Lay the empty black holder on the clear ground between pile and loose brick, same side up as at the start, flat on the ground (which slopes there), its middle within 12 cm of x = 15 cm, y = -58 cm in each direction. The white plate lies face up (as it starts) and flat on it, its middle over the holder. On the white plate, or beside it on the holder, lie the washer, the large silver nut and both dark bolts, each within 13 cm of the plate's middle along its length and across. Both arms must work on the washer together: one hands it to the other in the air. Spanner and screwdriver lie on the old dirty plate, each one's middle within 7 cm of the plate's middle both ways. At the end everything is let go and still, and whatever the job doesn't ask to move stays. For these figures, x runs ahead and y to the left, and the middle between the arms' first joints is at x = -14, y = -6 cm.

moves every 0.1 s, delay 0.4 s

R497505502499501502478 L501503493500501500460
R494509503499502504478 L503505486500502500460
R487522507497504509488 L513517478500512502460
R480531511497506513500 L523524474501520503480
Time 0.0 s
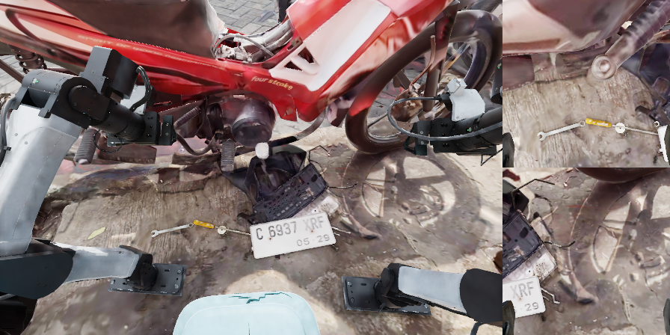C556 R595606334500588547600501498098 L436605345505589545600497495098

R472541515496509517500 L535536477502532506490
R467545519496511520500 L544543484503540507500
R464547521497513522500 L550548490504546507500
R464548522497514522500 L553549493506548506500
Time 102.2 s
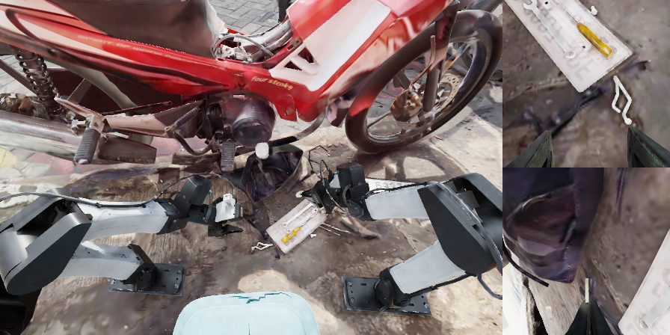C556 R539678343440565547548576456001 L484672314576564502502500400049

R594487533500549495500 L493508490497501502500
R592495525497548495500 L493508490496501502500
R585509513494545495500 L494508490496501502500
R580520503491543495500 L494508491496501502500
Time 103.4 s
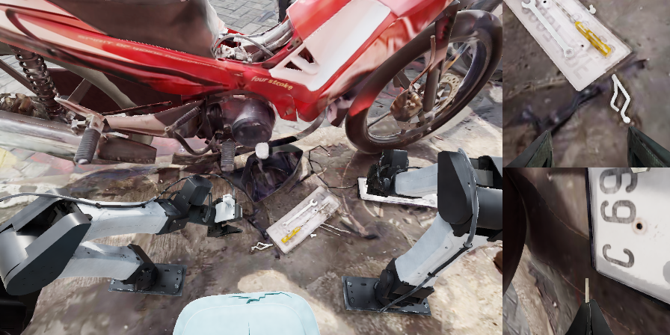C556 R606690360524580556482560422001 L483673313576565501502500400049

R518507498503509495500
R516504497502509496500
R514502496501508496500
R513501494500508497500
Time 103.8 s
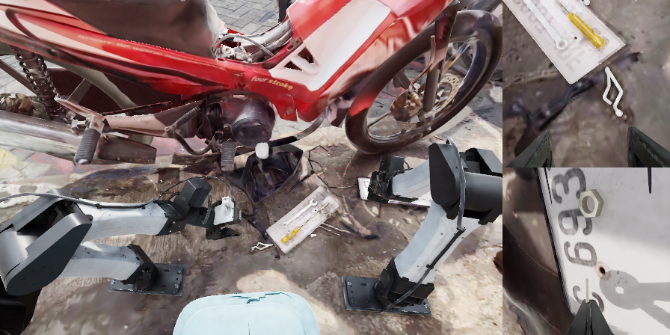C556 R611699357530582549475557421001 L482674312575566499502497400049

R512501494500507497500
R512501493500507497500
R512501493500507497500
R512501493499507497500
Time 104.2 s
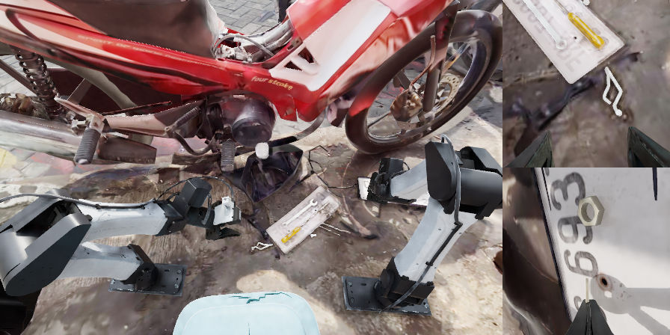C556 R612700358532580551475559423001 L482674311575566499502497400049

R512501493499507497500
R512500493499507497500
R512501493499507497500
R512501493499507497500
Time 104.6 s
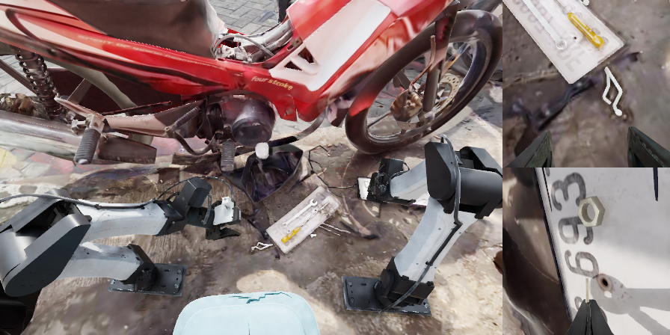C556 R613700358532579551475560424001 L482674311575566499501497400049

R512501493499507497500
R512501493499507497500
R512501493499507497500
R510501493499506498500
R507501494499505499500
R504501496499503499500
R502501497
R501501497
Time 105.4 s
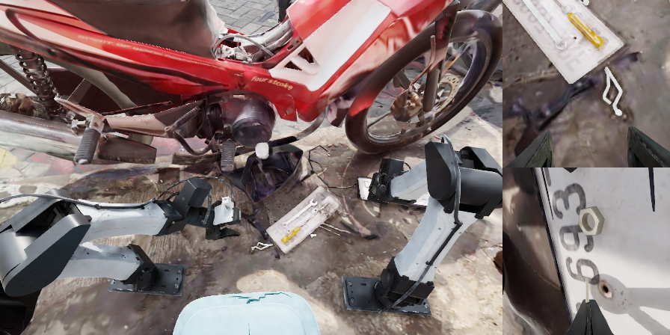C556 R614700357535579551473560425001 L482674311575566499501498400049

R500501498
R500501498
R500501498
R499502498
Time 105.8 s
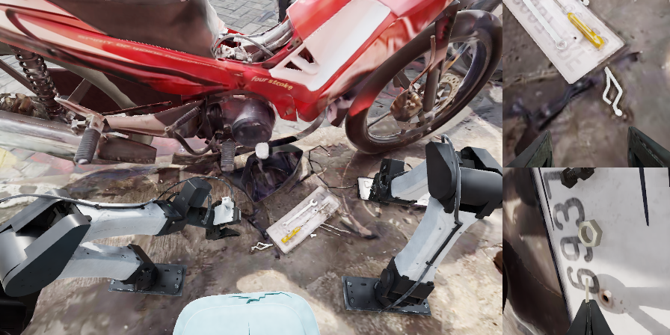C556 R616700357537578550472561426001 L482674311575566499501498400049

R499502498
R499501498
R499501498
R499501498499500501526
R499501498499500501526
R499501498499500501517
R499502498
R499502498
R499501498
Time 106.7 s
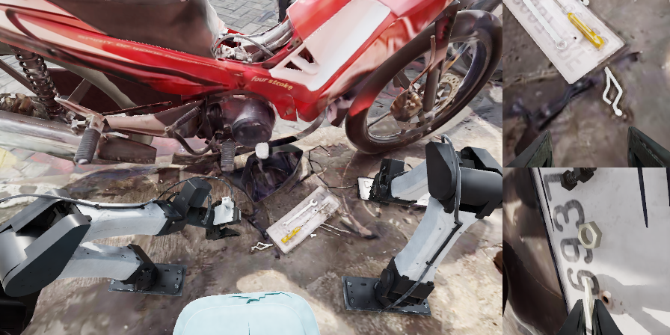C556 R616700357538578549471561426016 L482674311575566499501498400049

R499501498
R498501498
R496498495
R494495491
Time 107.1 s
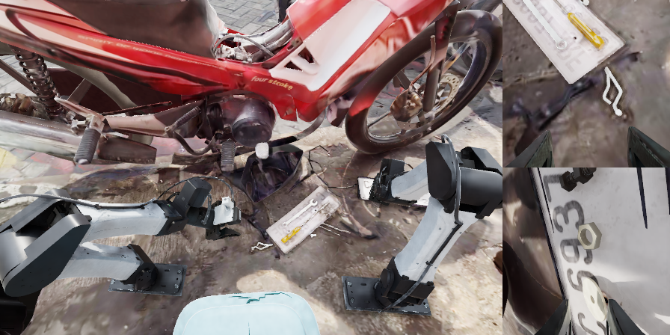C556 R616700357538578549471561426025 L482674311575566499501498400049

R493482485
R493466483
R498449483
R504439486
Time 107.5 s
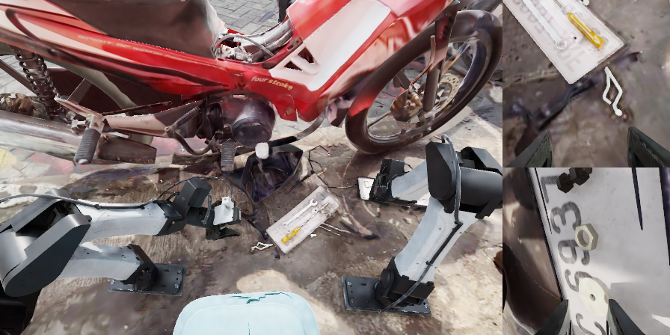C556 R616701355538579548471560425025 L482674311575566499501498400049

R509439486
R511445481497498501500
R509455482495496502500
R507457486496495502500
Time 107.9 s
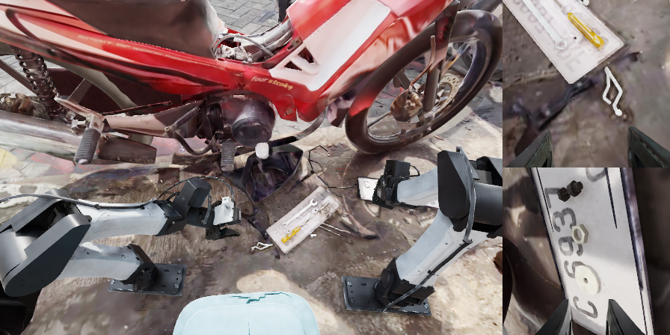C556 R615691350538578549470560426025 L482674311575566499501498400049

R503464489497495502500
R500468490497495501500
R498475494498495501500
R498478497500495501500
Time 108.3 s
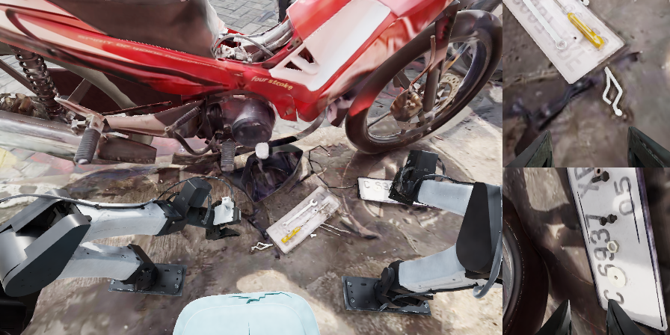C556 R620674345541577549469562428025 L482674311575566499501498400049

R498482501501496501500
R498484504502496500500
R498484507503496500500
R498484508504496499500
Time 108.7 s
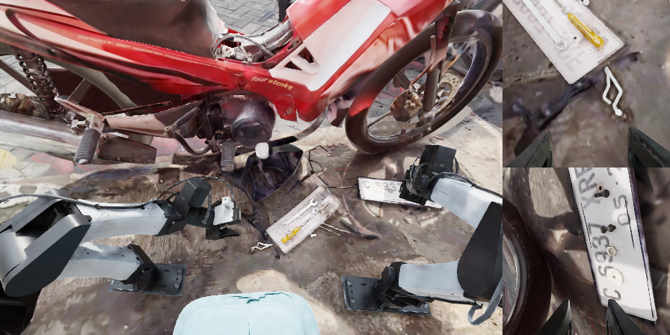C556 R622667341539580546469559425025 L482674311575566499501498400049

R498483509505496499500
R499483509505497499500
R499483509505497499500
R499483509505497499500
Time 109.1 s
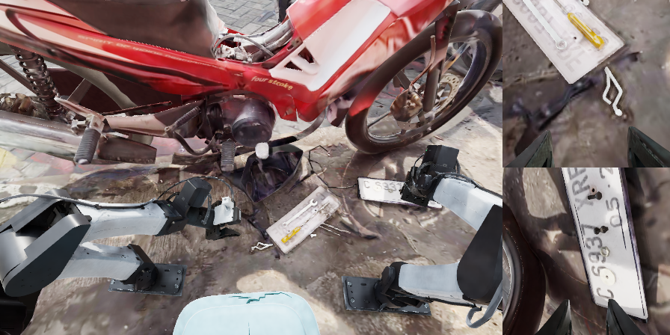C556 R622667339538581544468556424025 L482674311575566499501498400049

R499483509505497499500
R499483509505497499500
R499484508504497499500
R499489506503498500500
R499496503
hold
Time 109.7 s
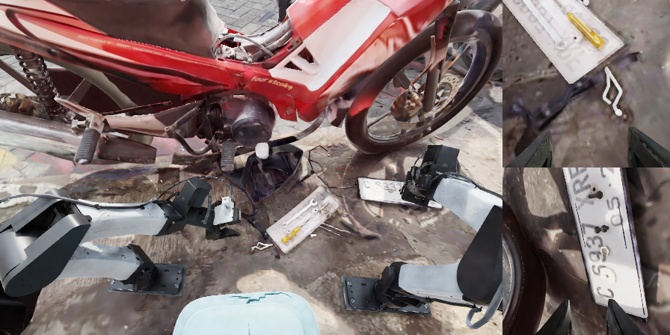C556 R622666340538581545469557424025 L482674311575566499501498400049

hold
hold
hold
hold
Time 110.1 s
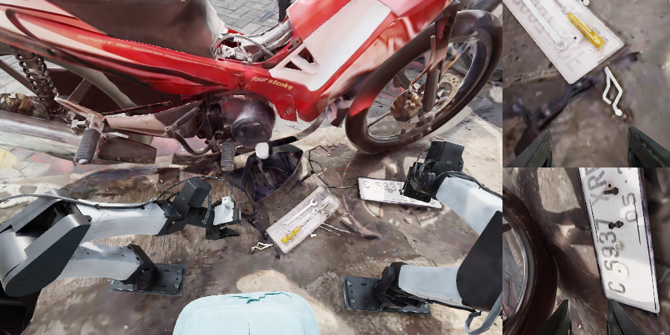C556 R622663342538579548471560425025 L482674311575566499501498400049

hold
hold
hold
hold
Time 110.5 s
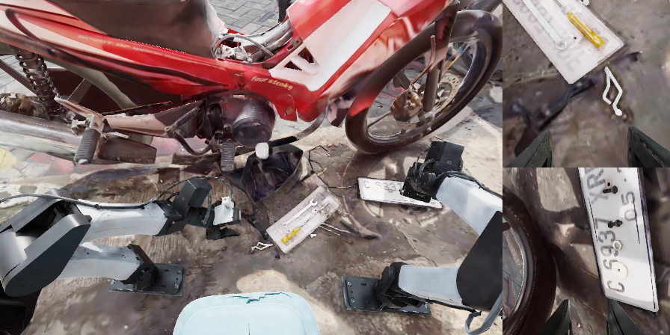C556 R621663342537579548471560425025 L482674311575566499501498400049

hold
hold
hold
hold
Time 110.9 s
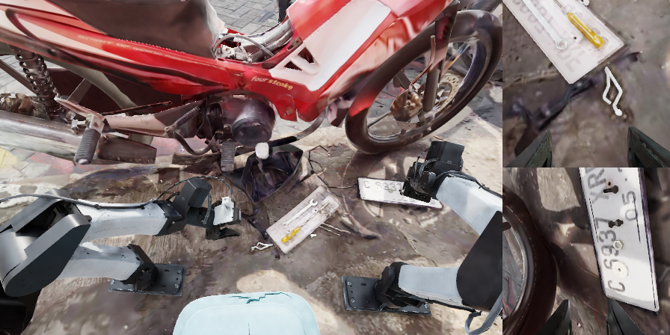C556 R621663342537579549471560425025 L482674311575566499501498400049

hold
hold
hold
hold
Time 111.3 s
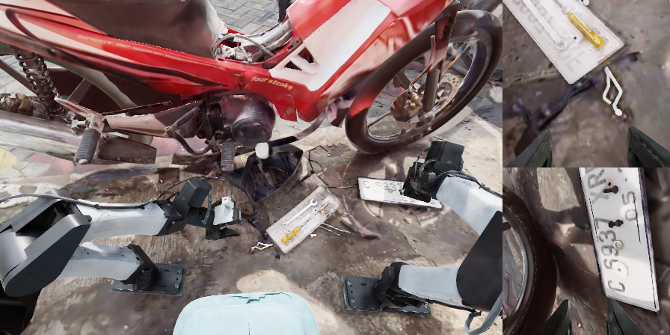C556 R622663342537579549471560425025 L482674311575566499501498400049

done
